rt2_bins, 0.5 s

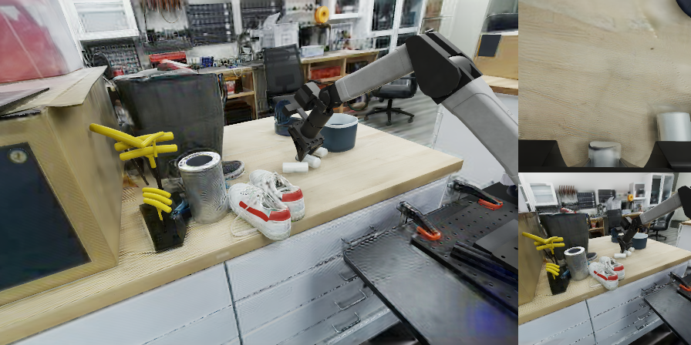R 556 140 20, 58 12 -81, 20 -98 0, 26. Camera -95 582 404, 81 -34 -48, -42 -90 -8

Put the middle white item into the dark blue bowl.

0 131 113 192 129 125 116 255
